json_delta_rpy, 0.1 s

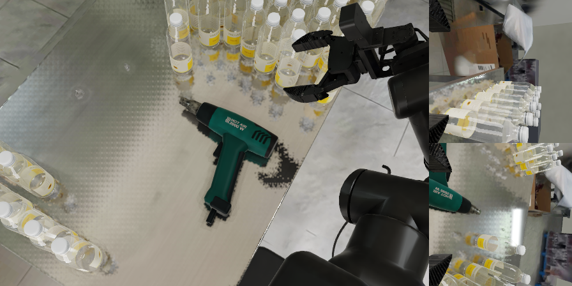R 275 -469 267, 79 23 -57, 29 -96 1, 105. L 373 220 129, 95 -15 -27, -16 -99 1, 105. Camera 166 24 1007, 19 -33 -92, -86 -50 0

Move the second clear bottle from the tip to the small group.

{"right": {"position": {"x": 1.4, "y": -8.9, "z": -2.7}, "rotation": {"roll": -0.1, "pitch": -0.1, "yaw": -2.3}}}
